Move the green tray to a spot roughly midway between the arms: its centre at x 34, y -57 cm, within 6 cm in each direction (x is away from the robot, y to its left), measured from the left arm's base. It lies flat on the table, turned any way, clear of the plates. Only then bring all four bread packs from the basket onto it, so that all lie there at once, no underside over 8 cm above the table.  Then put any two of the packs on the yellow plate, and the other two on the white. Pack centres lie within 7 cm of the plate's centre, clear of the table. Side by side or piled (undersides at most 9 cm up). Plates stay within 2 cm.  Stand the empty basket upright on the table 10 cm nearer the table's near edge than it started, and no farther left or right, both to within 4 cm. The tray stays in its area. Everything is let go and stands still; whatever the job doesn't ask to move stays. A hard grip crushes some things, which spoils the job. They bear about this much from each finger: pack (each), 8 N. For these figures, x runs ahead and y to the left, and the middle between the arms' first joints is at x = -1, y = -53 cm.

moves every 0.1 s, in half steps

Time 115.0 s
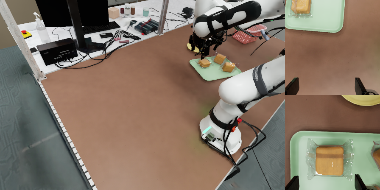C548 R649662517499600500592501539088e763560495 L600633456528595513543500409089e626522345

R498548488502504495500
R496532500
R492516501
R489508500
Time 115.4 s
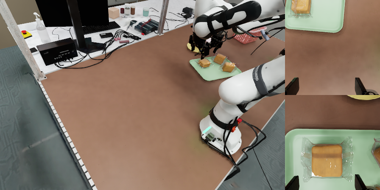C548 R650667516501600500593499538088e762563493 L600633456528595513543500409089e626522345

R487504499
R487504499
R487504499
R489506500
R492506501
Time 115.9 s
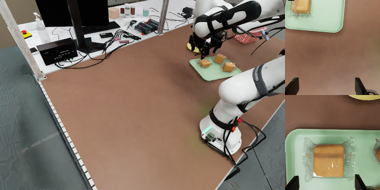C548 R649667516500600501593499538088e762564493 L600633456528595513543500409089e626522345

R494506502
hold
hold
R503498497
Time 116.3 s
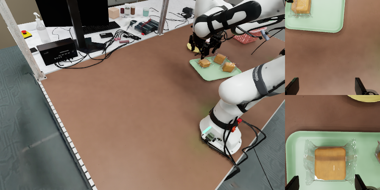C548 R648668516500600501593499538088e761565494 L600633456528595513543500409089e626522345

R505496496
R505496496
R507496497
R506498498
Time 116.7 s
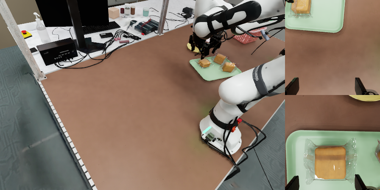C548 R648668516501600501593499538088e761565494 L600633456528595513543500409089e626522345

R504498499
R504496499
R502496499
R502496499
R492524501
R483550500
R482572503
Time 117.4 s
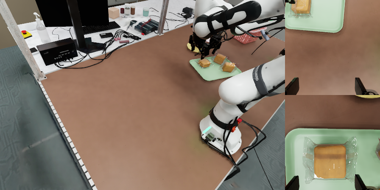C548 R648671515502600499593499538088e760566494 L600633456528595513543500409089e626522345

R481588507502502499500
R482592509
R480590510506500504500
R479582508507498506500
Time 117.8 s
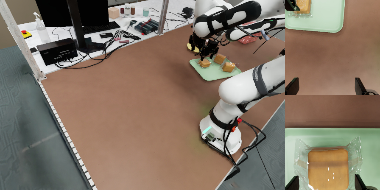C548 R649682515504600498593496536088e757572495 L600633456528595513543500409089e626522345

R479574508505498507500
R490550508505498507500
R500530511505498507500
R500516511505496507481
